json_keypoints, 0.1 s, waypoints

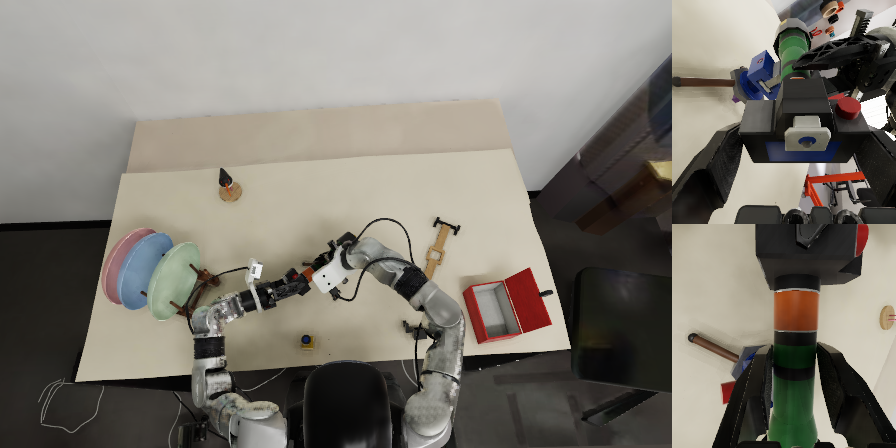R 349 38 110, 15 60 -79, 66 53 53, 30. L 310 94 108, 35 -92 -17, -39 -31 87, 72. Camera 29 24 1023, 43 -3 -90, -3 -100 1
{"right": {"points": [330.7, -33.2, 204.6, 332.1, 25.1, 96.8, 365.1, 51.7, 123.1]}, "left": {"points": [268.0, 204.6, 128.4, 292.7, 80.1, 148.2, 328.3, 108.4, 68.2]}}

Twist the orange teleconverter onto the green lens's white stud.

{"right": {"points": [330.1, -32.9, 204.3, 341.3, 32.9, 104.0, 354.5, 43.6, 114.5]}, "left": {"points": [265.0, 201.8, 135.2, 298.2, 84.0, 127.5, 324.0, 104.7, 89.1]}}
